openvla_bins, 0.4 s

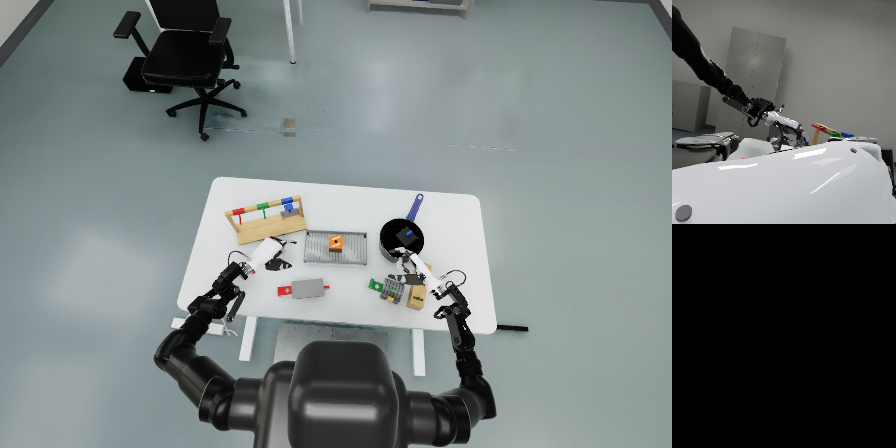R 177 128 1017, -96 -14 -25, 8 -97 24, 70, tips -52 92 196, -52 192 182, -63 128 153, -84 130 144, -104 131 134. L -158 110 1146, 90 21 38, 22 -98 2, 70, tips 39 107 194, 39 197 188, 56 130 159, 76 134 150, 96 137 141. Camera 1147, 2 -43 -90

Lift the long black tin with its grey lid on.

128 128 128 128 128 128 193 128 128 128 128 128 128 128 128 128 128 128 128 128 128 128 117 144 119 136 130 141 205 128 128 128 128 128 128 128 128 128 128 128 128 128 128 128
